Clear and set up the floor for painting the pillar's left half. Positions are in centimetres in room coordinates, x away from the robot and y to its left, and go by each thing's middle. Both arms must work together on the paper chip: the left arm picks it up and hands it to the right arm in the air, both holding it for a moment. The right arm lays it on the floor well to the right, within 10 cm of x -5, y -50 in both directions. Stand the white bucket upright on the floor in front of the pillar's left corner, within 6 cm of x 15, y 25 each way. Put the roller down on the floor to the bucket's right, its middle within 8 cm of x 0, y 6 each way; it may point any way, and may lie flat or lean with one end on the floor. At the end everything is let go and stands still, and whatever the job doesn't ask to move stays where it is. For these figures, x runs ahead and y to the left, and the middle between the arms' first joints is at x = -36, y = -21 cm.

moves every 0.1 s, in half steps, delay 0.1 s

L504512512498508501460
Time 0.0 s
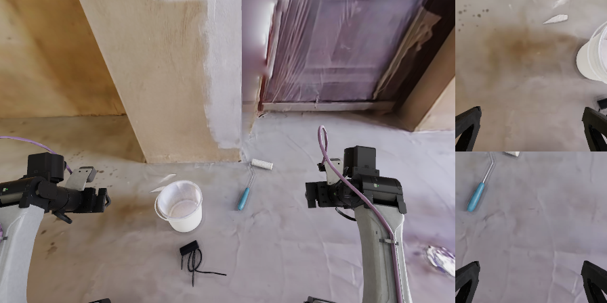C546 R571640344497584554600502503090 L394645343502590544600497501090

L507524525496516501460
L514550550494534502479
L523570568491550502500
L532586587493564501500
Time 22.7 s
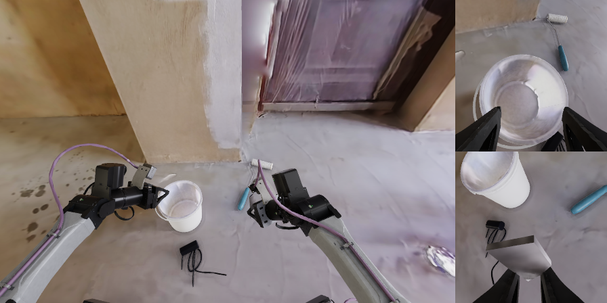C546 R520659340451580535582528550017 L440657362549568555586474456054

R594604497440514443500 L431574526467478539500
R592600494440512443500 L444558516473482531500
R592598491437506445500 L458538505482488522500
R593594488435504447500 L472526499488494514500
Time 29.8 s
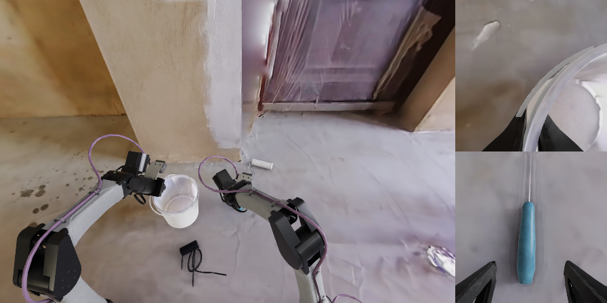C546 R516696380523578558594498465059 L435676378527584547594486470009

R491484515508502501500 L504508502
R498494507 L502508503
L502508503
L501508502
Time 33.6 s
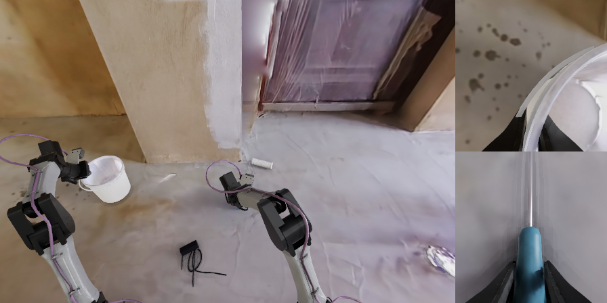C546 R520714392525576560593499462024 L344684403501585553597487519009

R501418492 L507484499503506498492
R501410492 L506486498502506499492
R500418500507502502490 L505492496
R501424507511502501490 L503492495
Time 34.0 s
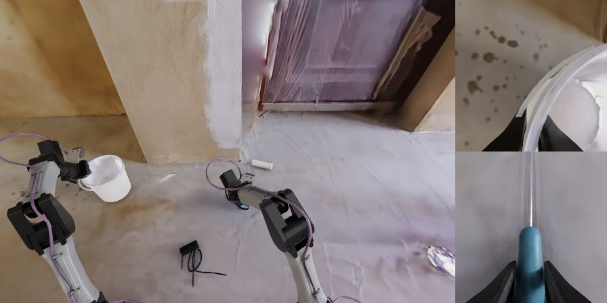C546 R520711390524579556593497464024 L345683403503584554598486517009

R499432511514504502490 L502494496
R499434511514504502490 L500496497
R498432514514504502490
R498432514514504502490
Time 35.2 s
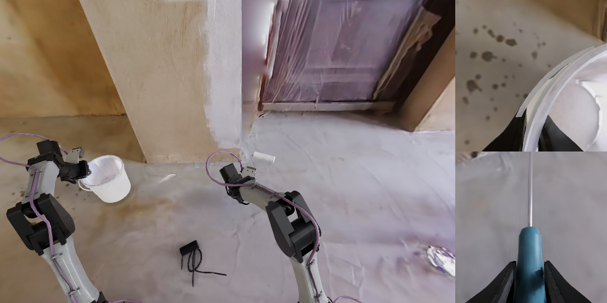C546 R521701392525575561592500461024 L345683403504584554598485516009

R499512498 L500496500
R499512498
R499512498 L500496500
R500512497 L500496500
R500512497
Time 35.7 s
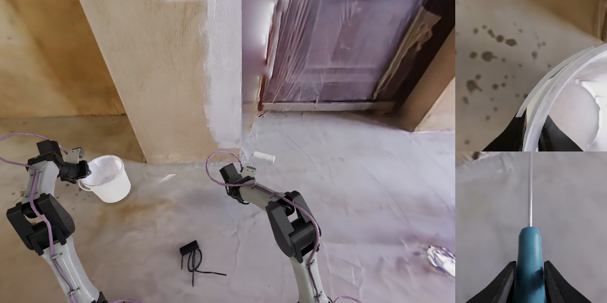C546 R521701392525575561592501461024 L345683403504584554598485516009

R500512497
R489496489 L500506500
R478478482 L500516500
R465452449 L501526502
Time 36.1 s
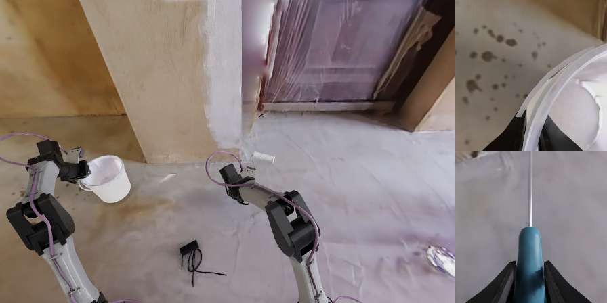C546 R520701391525576560592500461024 L345684403504584554598486516009

R457430422 L500532500
R437428400500496500490 L500528500
R421428389502494503490 L500522503
R397444408501482502490 L498516504
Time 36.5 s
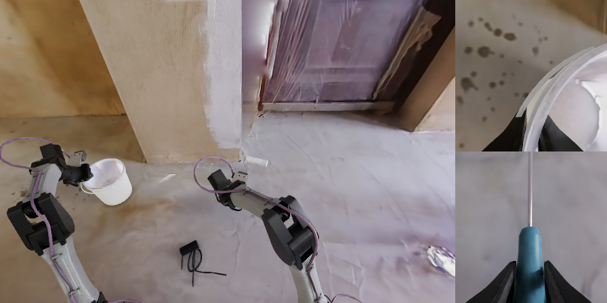C546 R507695379522576561594500466024 L345688402504584554598485516009

R381466426500472500490 L500516503
R370476444499464498490 L500516503500500500540
R358478459500460500490 L500516503500500500540
R359492456498458497490 L497518500498500501534
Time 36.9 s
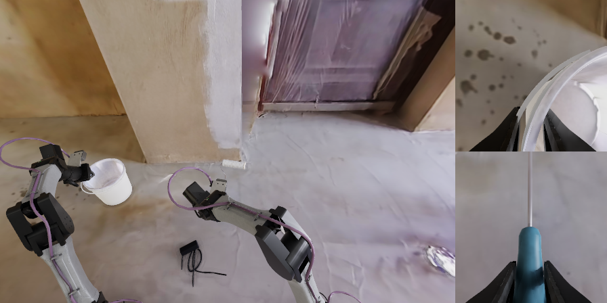C546 R484691369509575566599503483024 L345685404505582558598484514046

R361502446495454494490 L497532490491498502508
R367506437492452493490 L499524473486498501500
R366504433492452493490 L499508460486498501500
R368504429493452495490 L497470441488498501500
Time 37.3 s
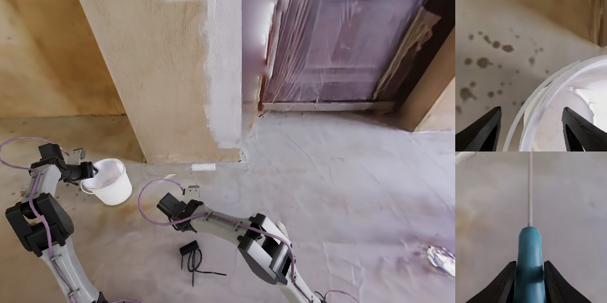C546 R461692361495574567600501506024 L346685404506581558598483514053

R368506426495450497490 L495436425490498503500
R375510422493454495490 L490416409490498503500
R377512424493456495490 L492416399491500502500
R395520435495468497490 L497438393487502500500
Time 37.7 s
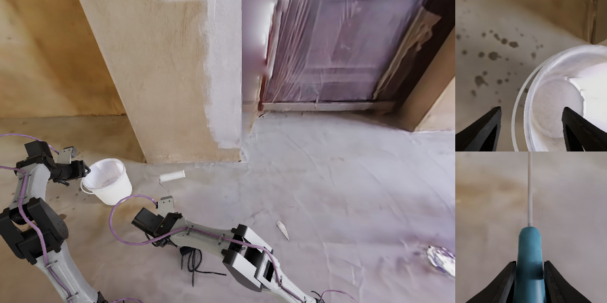C546 R438693350480574564596501528024 L343670394502580559598485516053

R417532443495476497490 L502456392485502497500
R443548456493486495490 L505482409483504495500
R457558468493492495490 L508498425485504494500
R470556478493496495490 L510516451485506494500
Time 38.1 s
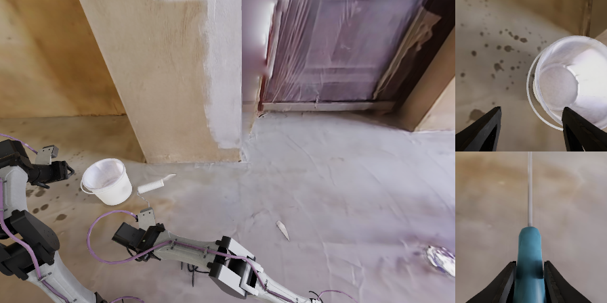C546 R425700342475574562593500537024 L342658381500580560598487518053

R477550480495498497490 L511526469487506493500
R486524486 L509528483488506494500
R491504489 L506528485489504496500
R495490494 L504526486489502496500
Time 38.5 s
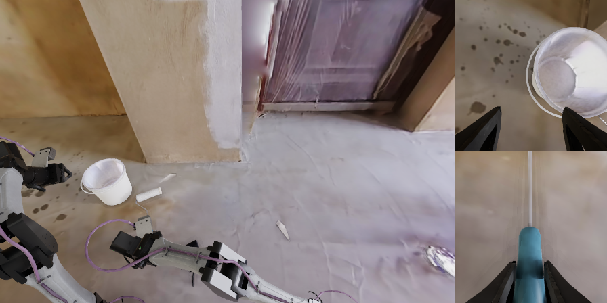C546 R423708340477576561593498538024 L343658379502581559598486517054

R495486497 L504526486489502496500
R495486497 L503524488489502496500
R495486497 L501520492492502496500
R495488497 L499518496493500498500
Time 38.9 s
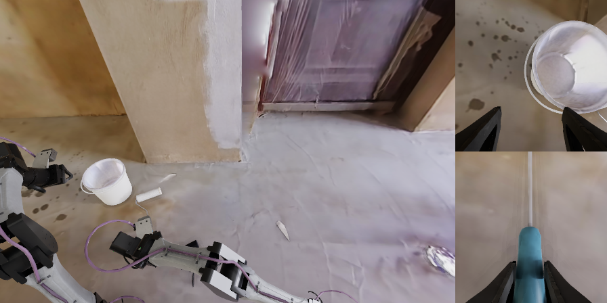C546 R423707340476576561593499538024 L344660377504583556598485516054

R498492497 L496514501
R499496496 L495512504
R499498496 L495510504
R499498496 L495506504
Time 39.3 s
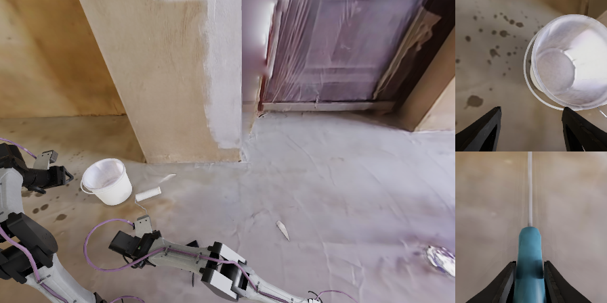C546 R423706340476576561593499537024 L344662377505584554597484516054

R498498497 L495498504
L497494502
L497494502
L497496502
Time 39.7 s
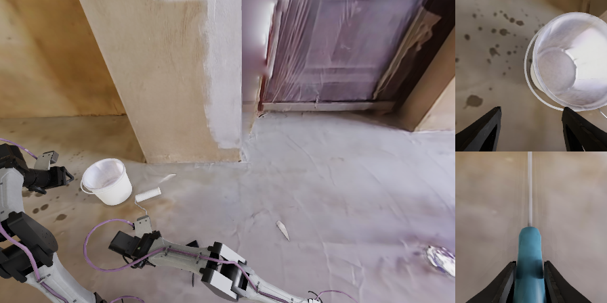C546 R423706340476576560593499538024 L344662377505584554597484516054

hold
hold
hold
hold
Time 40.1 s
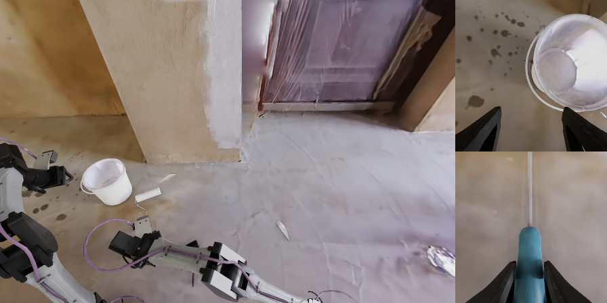C546 R423706340476576560593499538024 L343661377504584554597485516054

hold
R501508502
R500518500
R500530500
R500536500
R500538500
R498540501
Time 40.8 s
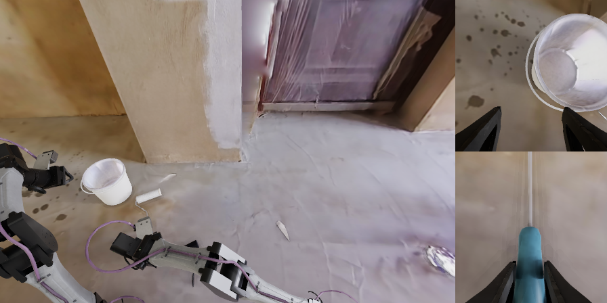C546 R423709340476576560593500538024 L343661377504584554597485516054

R500536500
R500528500
R503526500499500498539
R504524499499500498539
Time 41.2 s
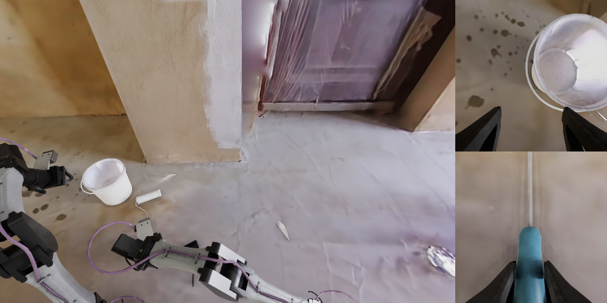C546 R422710340474575561593501538030 L343661377504584554597485516054

R506526498499500496532
R512530496498500494500
R516512488498500494500
R520496480498500494500
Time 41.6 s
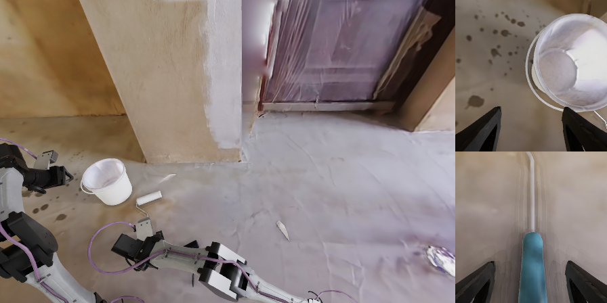C546 R422712340474575561593501538062 L343661377504584554597485516054

R520452464
R519412452
R531384440
R540364438
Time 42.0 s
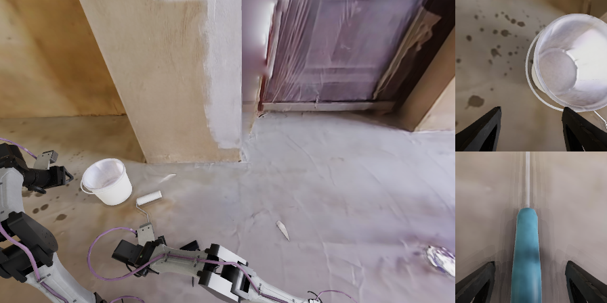C546 R425709333476577559592499539062 L343661377504584554597485516054

R550372443
R553388451
R550422466
R546446474501504494500
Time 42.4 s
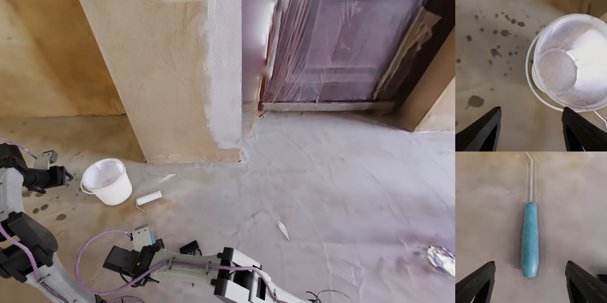C546 R430691324473575560592502539062 L343661377504584554597485516054

R533468487501502494500
R525476493
R519478498
R516474500
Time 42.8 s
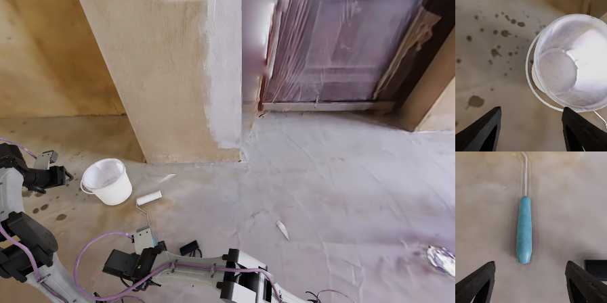C546 R433691322475576560592500539062 L343661377504584554597485516054

R514474499
R513474500
R510474500
R506482501
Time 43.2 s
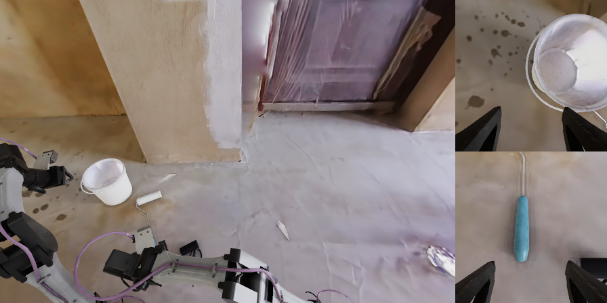C546 R434688322475576560592500539062 L343661377504584554597485516054

R503492500
hold
hold
hold
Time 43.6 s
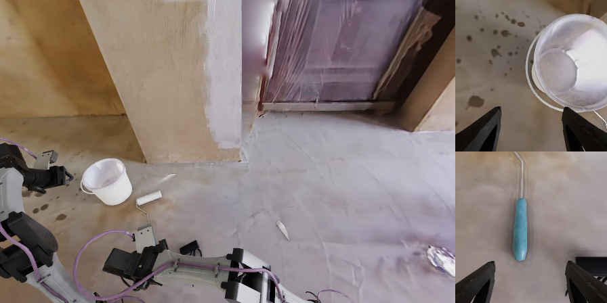C546 R434687322475576560592499539062 L343661377504584554597485516054

hold
hold
hold
hold
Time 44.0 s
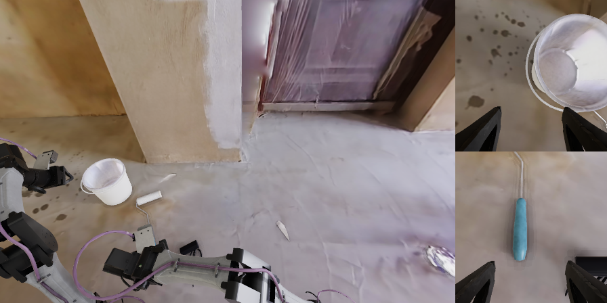C546 R434687322475576560592499539062 L343661377504584554598485516054

hold
hold
hold
hold
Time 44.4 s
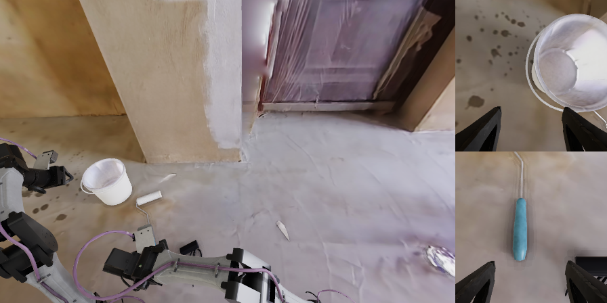C546 R434687322475576560592499539062 L343661377504584554597485516054

hold
hold
hold
hold
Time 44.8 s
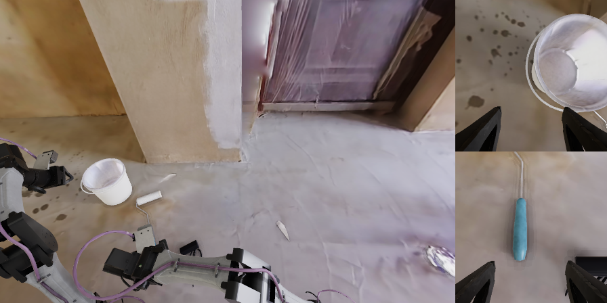C546 R434687322475576560592499539062 L343661377504584554597485516054

done
